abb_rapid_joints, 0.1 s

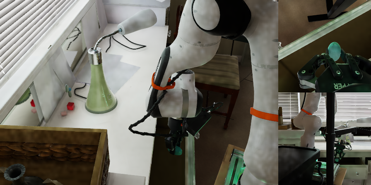R joints -18 21 -9 -153 38 164 -54, 302 -173 -80, -7 16 -98, 17 97 15, 40. Camera 106 516 766, 36 -70 -62, -89 -46 0
MoveAbsJ [-17.5,21.4,-8.7,-152.9,38.2,164.4,-54.3], vmax, fine, tool0;
g_MoveTo 39.8;

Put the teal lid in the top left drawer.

MoveAbsJ [-22.8,30.6,-3.1,-147.1,43.6,168.1,-58.7], vmax, fine, tool0;
g_MoveTo 0.4;
